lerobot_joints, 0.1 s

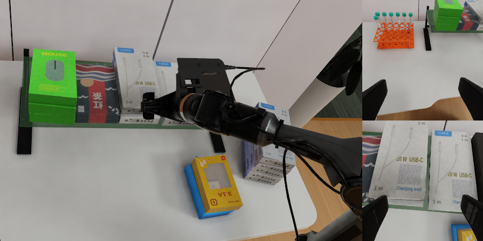R joints 41 95 -70 -43 45 67, 374 -99 225, 66 1 -75, 1 -100 0, 99. L joints -6 1 -28 -1 65 -1, 101 293 267, 84 -13 -53, -12 -99 6, 100. Camera -110 200 859, 52 -38 -76, -25 -92 29
{"right_j1.pos": 41.2, "right_j2.pos": 95.1, "right_j3.pos": -69.8, "right_j4.pos": -42.5, "right_j5.pos": 44.9, "right_j6.pos": 67.5, "right_grip.pos": 99, "left_j1.pos": -6.0, "left_j2.pos": 1.5, "left_j3.pos": -28.1, "left_j4.pos": -1.3, "left_j5.pos": 65.0, "left_j6.pos": -1.5, "left_grip.pos": 100}

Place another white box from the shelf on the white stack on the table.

{"right_j1.pos": 46.7, "right_j2.pos": 107.8, "right_j3.pos": -86.8, "right_j4.pos": -44.7, "right_j5.pos": 55.8, "right_j6.pos": 75.7, "right_grip.pos": 100, "left_j1.pos": -6.0, "left_j2.pos": 1.5, "left_j3.pos": -28.1, "left_j4.pos": -1.3, "left_j5.pos": 65.0, "left_j6.pos": -1.5, "left_grip.pos": 100}
